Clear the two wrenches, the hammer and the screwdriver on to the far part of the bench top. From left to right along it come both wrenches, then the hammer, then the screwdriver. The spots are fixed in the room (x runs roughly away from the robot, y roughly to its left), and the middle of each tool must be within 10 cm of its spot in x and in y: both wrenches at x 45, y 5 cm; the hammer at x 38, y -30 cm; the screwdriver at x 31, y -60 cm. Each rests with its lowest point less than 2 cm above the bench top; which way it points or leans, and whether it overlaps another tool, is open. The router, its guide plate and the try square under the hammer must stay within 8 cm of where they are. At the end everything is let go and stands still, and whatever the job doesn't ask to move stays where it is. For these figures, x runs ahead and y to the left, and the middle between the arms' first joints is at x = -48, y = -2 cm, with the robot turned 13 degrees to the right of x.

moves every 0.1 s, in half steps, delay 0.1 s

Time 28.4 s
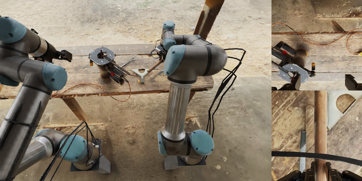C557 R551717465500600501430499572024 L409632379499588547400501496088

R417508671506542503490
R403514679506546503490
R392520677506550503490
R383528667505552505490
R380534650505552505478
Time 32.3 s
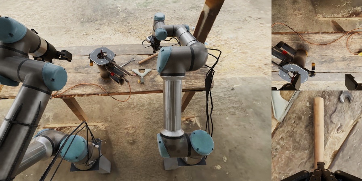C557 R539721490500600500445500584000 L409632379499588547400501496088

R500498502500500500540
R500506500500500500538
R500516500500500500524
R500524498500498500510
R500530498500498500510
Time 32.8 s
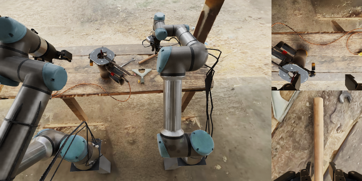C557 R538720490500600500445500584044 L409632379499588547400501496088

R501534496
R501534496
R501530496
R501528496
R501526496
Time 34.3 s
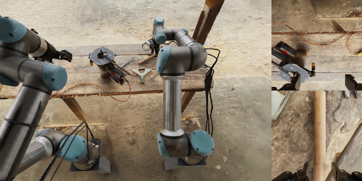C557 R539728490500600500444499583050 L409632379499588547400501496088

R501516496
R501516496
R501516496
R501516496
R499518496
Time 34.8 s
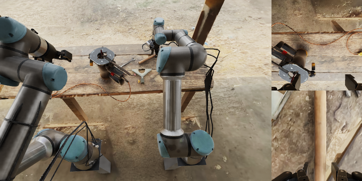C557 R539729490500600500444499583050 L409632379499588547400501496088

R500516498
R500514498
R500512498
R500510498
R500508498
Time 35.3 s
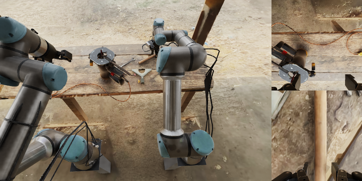C557 R539730490500600500444500583050 L409632379499588547400501496088

R500508498
R500506498
R500504498
hold
hold
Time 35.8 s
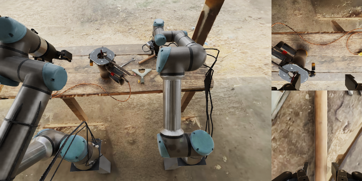C557 R539731489500600500444500583050 L409632379499588547400501496088

hold
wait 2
R500496500500498500460
R500496500500498500460
R500496500500498500460
hold
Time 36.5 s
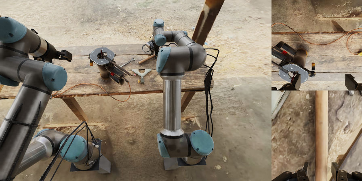C557 R539731489500600500444500583044 L409632379499588547400501496088

R500496500500500498461
R500496502500500498476
R495474507500500498480
R490452513502500500480
R483430517502500500480
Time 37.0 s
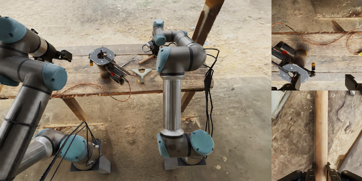C557 R539731489500600499444501583021 L409632379499588547400501496088

R481414519
R483426517
R488446512
R492466509
R495480505
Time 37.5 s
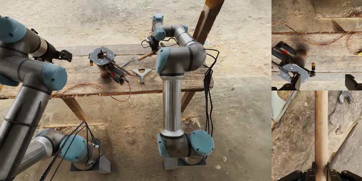C557 R537722491500600499444501583021 L409632379499588547400501496088

R497486504
R497490504
R497490504
R497492504
R498492502
R498492502
R492494511502504500490
R477498531504512501490
R456504560506524501490
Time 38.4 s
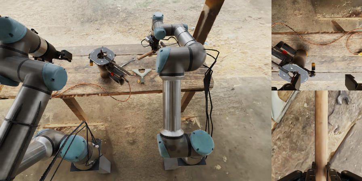C557 R536720492500600500444500583021 L409632379499588547400501496088

R431518586508536503490
R412526605510546504490
R396532611511552506490
R394536604511552506490
R400536587511548506490
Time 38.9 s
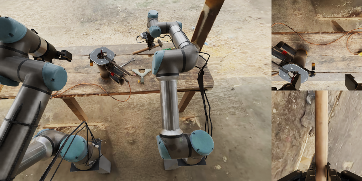C557 R526722504499600504460496592020 L409632379499588547400501496088

R420530564507538505490
R445520539505526505490
R466512523504516503490
R482506511502508502490
R489504506
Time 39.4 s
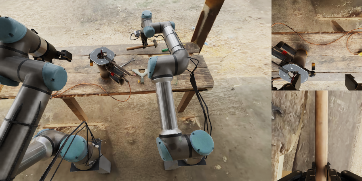C557 R516726513498600508478492597020 L409632379499588547400501496088

R493502503
R496502501
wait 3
R498504502
R498508502
R498510502
R498512502
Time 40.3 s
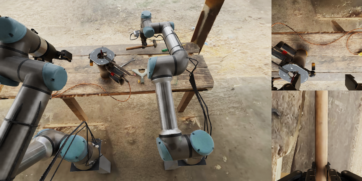C557 R515727514497600508479491597020 L409632379499588547400501496088

R498512502
R498512502
R500512502
R500512502
R500510502
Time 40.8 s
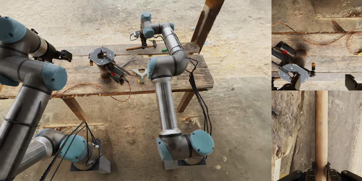C557 R515729514497600508479491597020 L409632379499588547400501496088

R500508502
R500508502
R500508502
R500508502
R500510500
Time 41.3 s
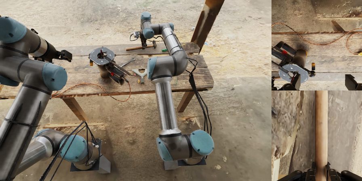C557 R515730514497600508479491597020 L409632379499588547400501496088

R500510500
R500510500
R500508500
R500506500
R500504500
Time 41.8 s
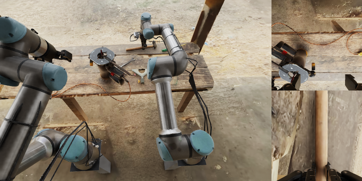C557 R515731515497600508479491597020 L409632379499588547400501496088

R500504500
hold
hold
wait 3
R500500500500500500536
R500500500500500500536
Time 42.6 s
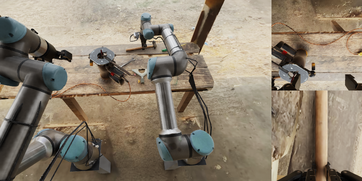C557 R515731515497600508479491597020 L409632379499588547400501496088

R500498500500500500536
R500498500500500500536
R504454487500500500529
R507408473500500500515
R507408473
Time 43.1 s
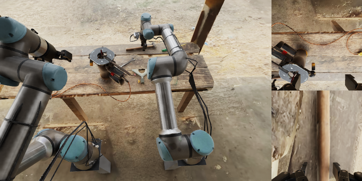C557 R515730514497600508479491597056 L409632379499588547400501496088

R506420479
R504448487
R503470492
R503484496
R502494498
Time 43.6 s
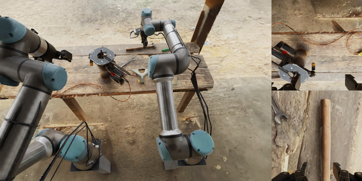C557 R515720511497600508479491597056 L409632379499588547400501496088

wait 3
R499502504
R499502504
R499502504
R499502504
R500504502
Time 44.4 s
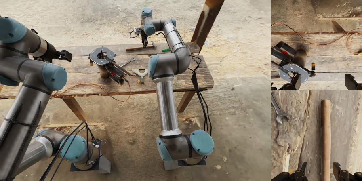C557 R516719511497600508479491597056 L409632379499588547400501496088

R500506502
R500506502
R500506502
R500506502
R500508500
R500508500
R500508500
R500506500
R500506500
R500506500
R500506500
R484512485495494503500
R441526442486476514500
R386542382471452528500
R333546320461432542500
R354530344467442539500
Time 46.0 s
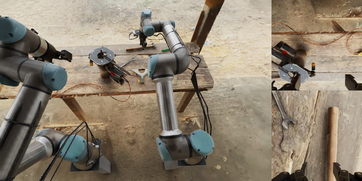C557 R510723505492600502471495595056 L409632379499588547400501496088

R342524318466436547500
R350514317468440547500
R371508339472450544500
R406502381481464531500
R441498425489478520500
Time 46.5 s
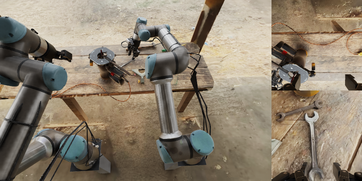C557 R487727479472594479442501581056 L409632379499588547400501496088

R468494458494488511500
R483494479497494506500
R491494490
R495494495
R496494497
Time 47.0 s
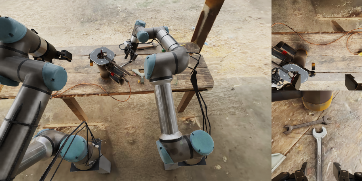C557 R481727472468591473436500577056 L409632379499588547400501496088

R498494498
R498494500
R498494500
R498494500
R498494500
R498494500
R498494500
R498496500
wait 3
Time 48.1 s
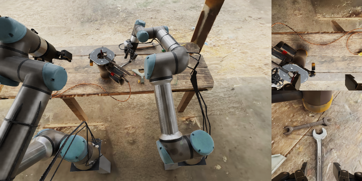C557 R481727472468591473436500577056 L409632379499588547400501496088

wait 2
R502504500
R502504500
R502506500
R502508500
R502510500
R504510501500502500500
R504512501
R504512501
R504512501
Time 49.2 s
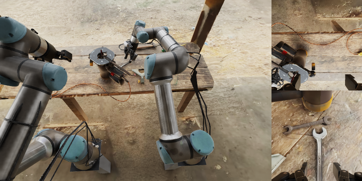C557 R481728472467591473436500577056 L409632379499588547400501496088

R504510501
R504510501
R504510501
R502512500
R502512500
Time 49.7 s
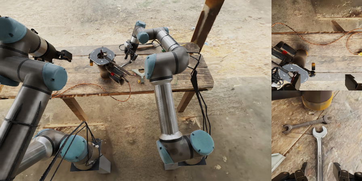C557 R481729472467591473437500577056 L409632379499588547400501496088

R502512500
R502514500
R502514500
R502514500
R502512500
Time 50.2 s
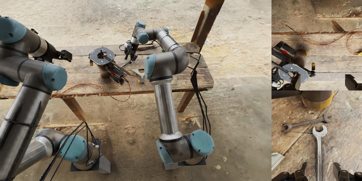C557 R481730472467591474437500577056 L409632379499588547400501496088

R502512498
R502512498
R502512498
R502512500
R502512500
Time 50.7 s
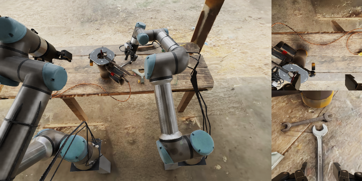C557 R482731472467591473437500577056 L409632379499588547400501496088

R502512500
R500512500
R500512500
R500512500
R500510498
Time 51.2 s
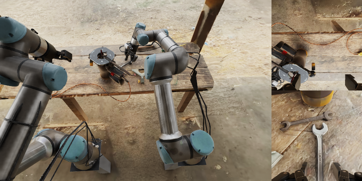C557 R482732472467591473437500577056 L409632379499588547400501496088

R500510498
R500510498
R500500500
hold
R500498500
R500496498
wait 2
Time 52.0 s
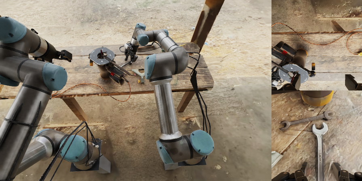C557 R482733472467591473437500578056 L409632379499588547400501496088

hold
R500496500500500500460
R500494500500500500460
R500494502500500500460
R500494502
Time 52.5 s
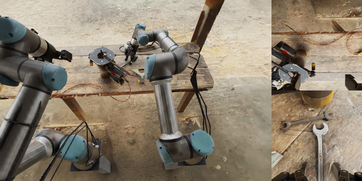C557 R482733471467591473437500578050 L409632379499588547400501496088

R502498502502500500460
R502500502502500500462
R502500502502500500462
R502500500500500500462
R492462509
